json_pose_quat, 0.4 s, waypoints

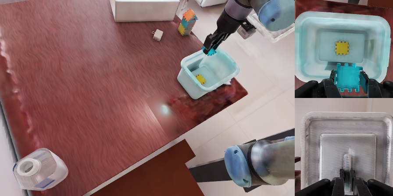R 511 35 282, 2 -1 -100, -96 -27 -1, 13. L 462 348 190, -1 0 -100, -29 96 0, 47. Camera 105 848 686, 38 -30 -88, -34 -93 17
{"right": {"position": [0.511, 0.035, 0.282], "rotation": [0.000, 0.798, -0.603, 0.012], "gripper": 0.013}, "left": {"position": [0.462, 0.348, 0.190], "rotation": [0.003, 0.144, -0.990, -0.001], "gripper": 0.047}}

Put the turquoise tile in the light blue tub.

{"right": {"rotation": [-0.003, 0.799, -0.602, 0.008], "gripper": 0.000}, "left": {"position": [0.421, 0.323, 0.182], "rotation": [0.000, 0.138, -0.990, 0.000], "gripper": 0.007}}
